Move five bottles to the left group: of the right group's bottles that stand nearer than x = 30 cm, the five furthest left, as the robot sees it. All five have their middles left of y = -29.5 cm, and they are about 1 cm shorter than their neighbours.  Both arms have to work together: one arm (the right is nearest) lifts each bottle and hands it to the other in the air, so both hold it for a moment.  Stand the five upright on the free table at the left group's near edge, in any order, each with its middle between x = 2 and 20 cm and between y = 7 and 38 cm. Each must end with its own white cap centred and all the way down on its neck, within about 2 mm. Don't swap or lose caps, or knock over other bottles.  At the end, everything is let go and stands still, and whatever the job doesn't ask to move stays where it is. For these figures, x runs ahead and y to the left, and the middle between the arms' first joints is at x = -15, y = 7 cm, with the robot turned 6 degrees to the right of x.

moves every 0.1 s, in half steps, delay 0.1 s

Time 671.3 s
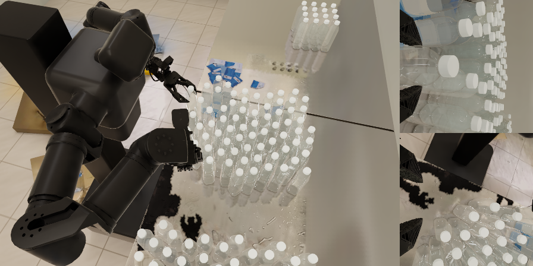C556 R483705358496593537599500511057e428633277 L489753468576533444440500420059e385669507

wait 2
L500484500
L500466500
L502434502497500494500
L502414502496500493500
L500400500496502491527
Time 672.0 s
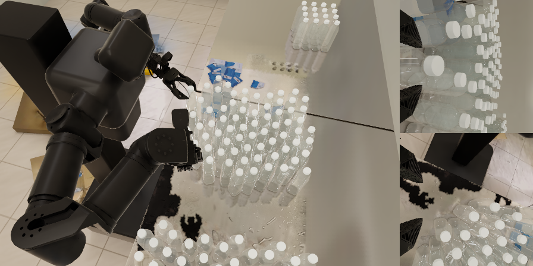C556 R483705358496593537599500511057e428633277 L489745468576532443440499420059e384663507

L500392500494502489527
L499414486494500491521
L498436470495500493509
L499464451495500493500
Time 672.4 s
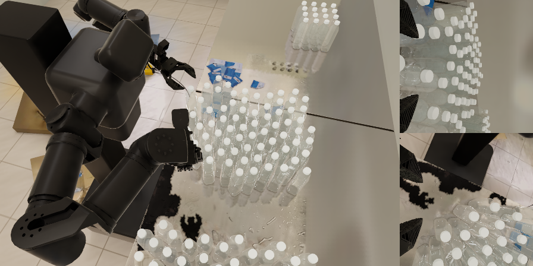C556 R483705358496593537599500511057e428633277 L489727466577524442440500420085e381653506

L496486438496500493500
L497494431495498495500
L501494431495498497500e500516498
L501494431e505512505
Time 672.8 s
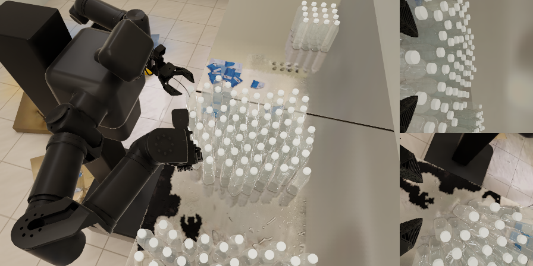C556 R483705358496593537599500511057e428633277 L487724453578521442440501420086e378654502

L496494425
L498494427
L499492431
L499492431e507520505
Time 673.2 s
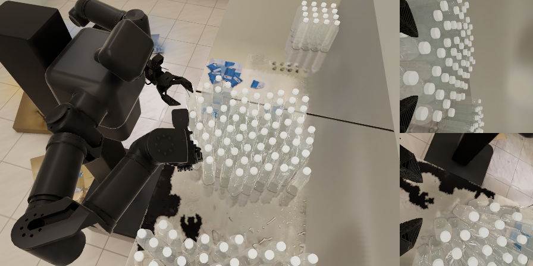C556 R483705358496593537599500511057e428633277 L486725439578521441440501420086e378657501

L501494431e513524512
L495494423496508499500
L496492427496510499500
L496492427498516498500
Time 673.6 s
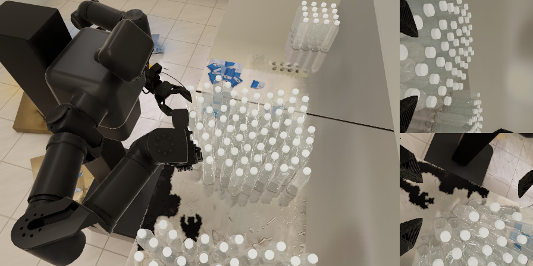C556 R483705358496593537599500511057e428633277 L485725425577520439438500421086e379661501

L496492425498522498500e529540523
L496490425499528496500e536546530
L496490425499530496500
L496490425498532498500
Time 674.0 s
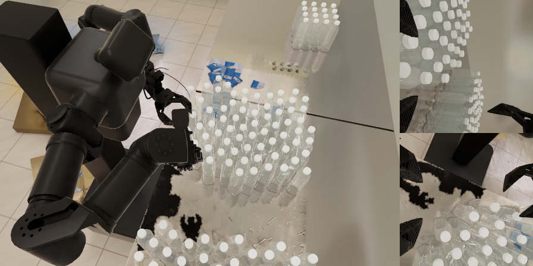C556 R483705358496593537599500511057e428633277 L483726410566521427426500433086e384669504

L496490425498534498500
L496490427497534496500
L496490427497536496500
L496490427499536496500
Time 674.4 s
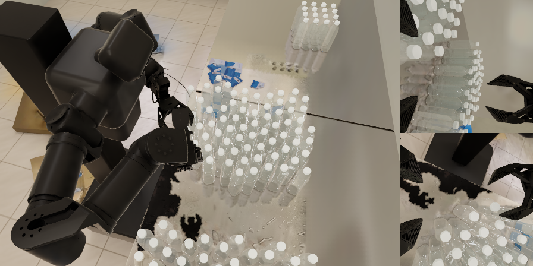C556 R483705358496593537599500511057e428633277 L480726395545521413412498453086e393681507

L496488429499536494500
L496488429499536496500
L496492429502536498500
L496492429504536497500
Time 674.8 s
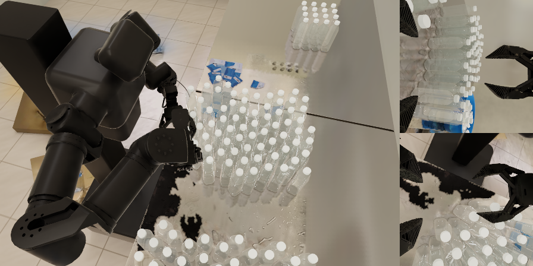C556 R483705358496593537599500511057e428633277 L478726381521521405402498478086e408696506

L496492429507534496500e587576454
L499488431509530496500e589570444
L501476433507526496500
L502478457503516495500
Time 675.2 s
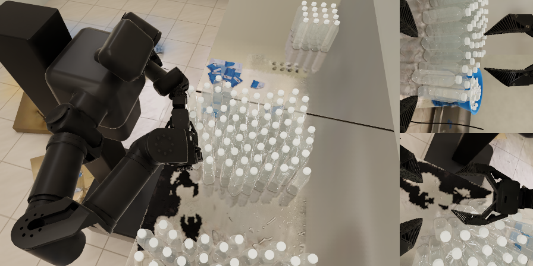C556 R483705358496593537599500511057e428633277 L476727367498528404400498502086e425710498

L501466455503516495500
L493462442510520498500
L501450443505514493500
L500458457501506494500
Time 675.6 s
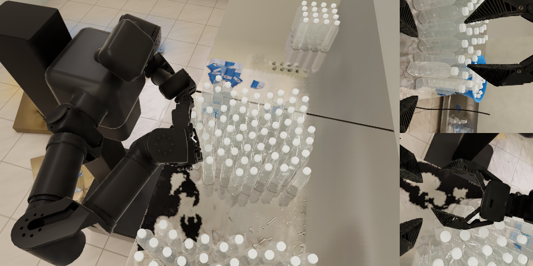C556 R483705358496593537599500511057e428633277 L475722357486534407401498514086e439718487

L498478480
L500486492
L502496500
L502496500
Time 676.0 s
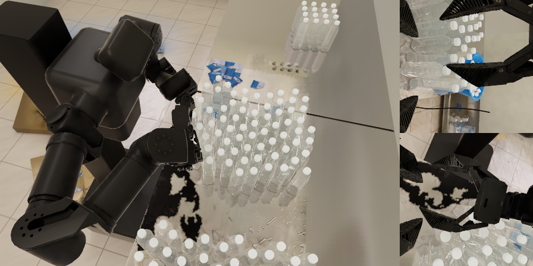C556 R483705358496593537599500511057e428633277 L474718353485534407401500516086e445719482

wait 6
R502500500502500500500e496504499
R509500496506500497500e487508496
R516498487509498496500e474516493
R518500476511496496500e464522491
